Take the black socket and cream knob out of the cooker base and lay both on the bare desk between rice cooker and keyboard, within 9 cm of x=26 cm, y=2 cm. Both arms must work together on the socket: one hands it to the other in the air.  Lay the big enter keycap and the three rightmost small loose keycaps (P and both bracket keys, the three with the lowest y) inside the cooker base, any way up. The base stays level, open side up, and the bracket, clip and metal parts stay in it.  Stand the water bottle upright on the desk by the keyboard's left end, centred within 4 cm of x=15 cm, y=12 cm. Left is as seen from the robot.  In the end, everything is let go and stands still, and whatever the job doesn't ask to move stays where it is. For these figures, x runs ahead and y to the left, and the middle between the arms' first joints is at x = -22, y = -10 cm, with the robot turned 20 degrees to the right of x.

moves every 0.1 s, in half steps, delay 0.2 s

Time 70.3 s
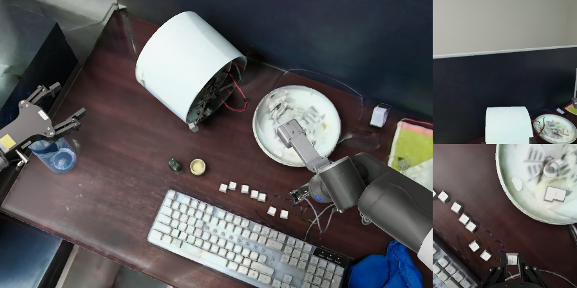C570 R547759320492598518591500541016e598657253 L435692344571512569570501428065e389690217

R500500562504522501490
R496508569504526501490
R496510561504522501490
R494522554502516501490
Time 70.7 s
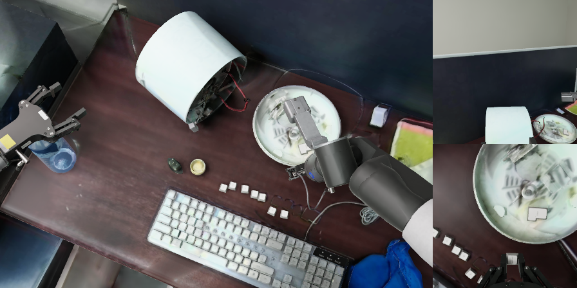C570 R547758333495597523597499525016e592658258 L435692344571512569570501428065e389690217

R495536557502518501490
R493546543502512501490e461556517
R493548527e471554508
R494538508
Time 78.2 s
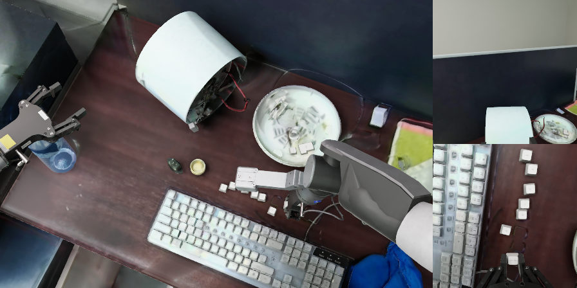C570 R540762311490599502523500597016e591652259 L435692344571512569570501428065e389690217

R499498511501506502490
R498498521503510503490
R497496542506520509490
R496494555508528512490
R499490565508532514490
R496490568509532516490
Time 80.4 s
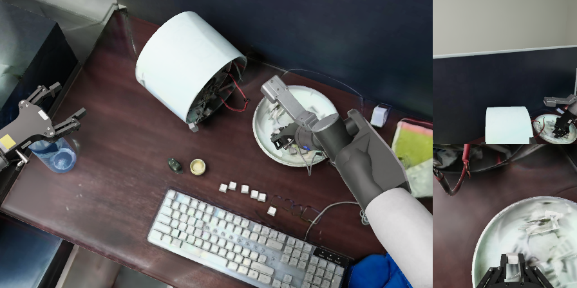C570 R537768357473589536581500559021e579677263 L435692344571512569570501428065e389690217

hold
hold
R498488494
R497474488
R498446471500500500506
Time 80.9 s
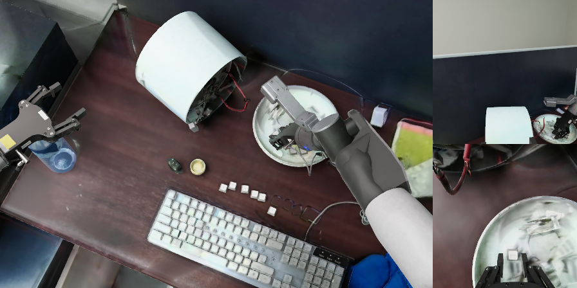C570 R537768357473589536580500560025e580676263 L435692344571512569570501428065e389690217

R497426457502500499506
R495434460
R495454468
R498480484
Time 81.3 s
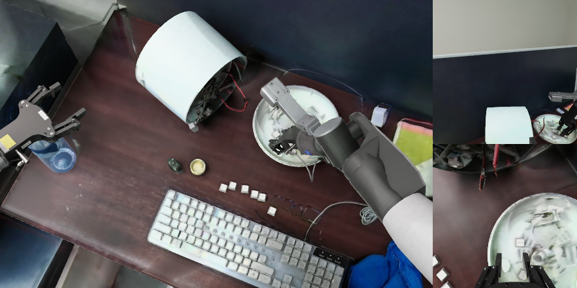C570 R536758351473589536580500560030e588672260 L435692344571512569570501428065e389690217

R501492496
hold
hold
hold
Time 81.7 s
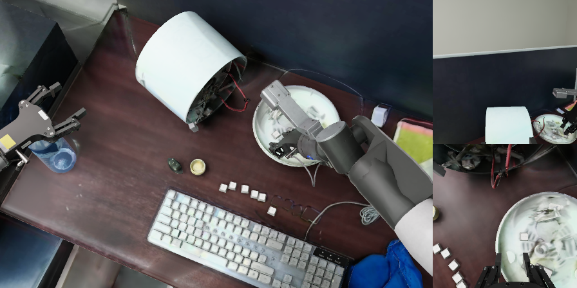C570 R535754348473589537580500560031e592669258 L435692344571512569570501428065e389690217

hold
R488506480497492497500e497494503
R465524431488472485500e491476511
R456548369478448471500e482454517
R471558332469438463500e476442519
R509556336469448463500e478444516
R525536387480466472500e484460511
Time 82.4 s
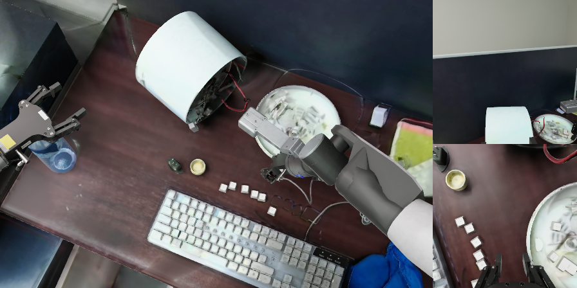C570 R530761329478595520563498578031e591664259 L435692344571512569570501428065e389690217

R518514452492484486500e493480504
R506502490499496496500
hold
hold
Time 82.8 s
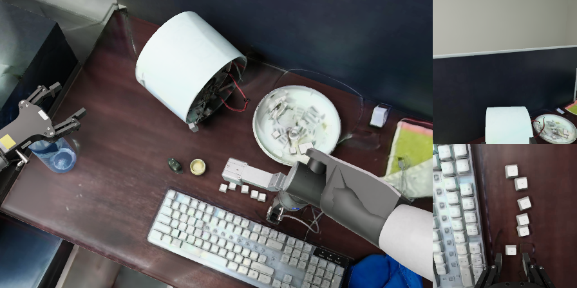C570 R532766311490599505546500589031e588657261 L435692344571512569570501428065e389690217

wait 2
R500510500
R500518500
R499528498
R497532497
R497526497
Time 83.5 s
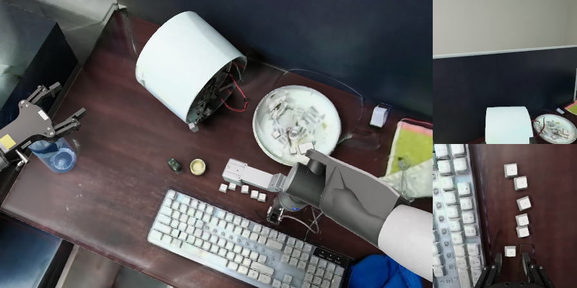C570 R532768311491599505546500589031e588658261 L435692344571512569570501428065e389690217

R498516499
R498508501500500500490
R499506498500500500490
R499504498500500500473
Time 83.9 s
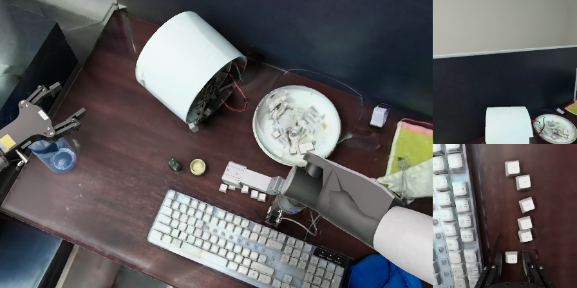C570 R532772311491599505546500589029e587661262 L435692344571512569570501428065e389690217

R498502499498500501478
R498502499498500501486
R498502501500498500486
R499502498500498500486
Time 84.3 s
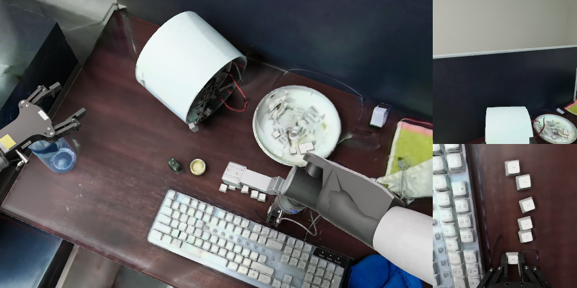C570 R532773311491599505546500589015e587661262 L435692344571512569570501428065e389690217

R500492500
R501482504
R503460512
R504444515
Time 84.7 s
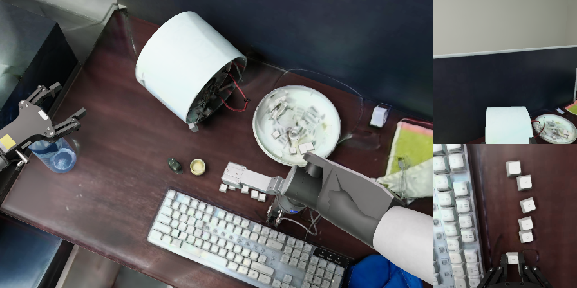C570 R532772311490599505546500589015e587660262 L435692344571512569570501428065e389690217

R502450516
R504464514
R502484506
R499492504
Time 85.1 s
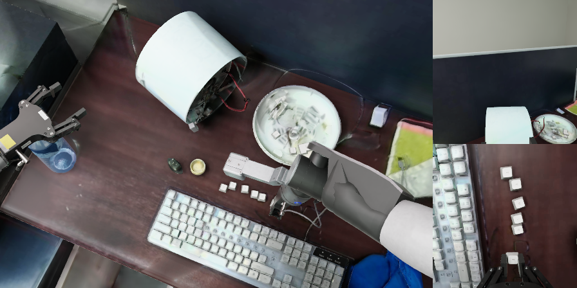C570 R533763313491599505546500589015e587655261 L435692344571512569570501428065e389690217

hold
hold
R505498509502506501490
R512496520502512501490
R527494538505522505490
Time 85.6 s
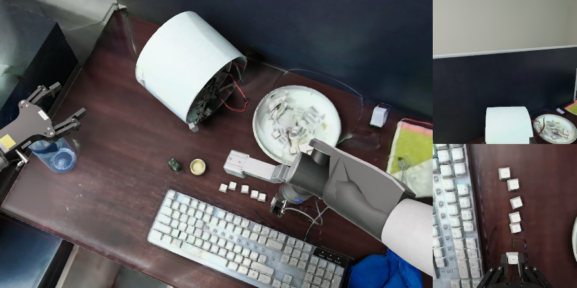C570 R533762314490599505546500589015e588654261 L435692344571512569570501428065e389690217

R536492555508530508490
R544492561511536509490
R542492561511536509490
R528496540506524507490e505502496
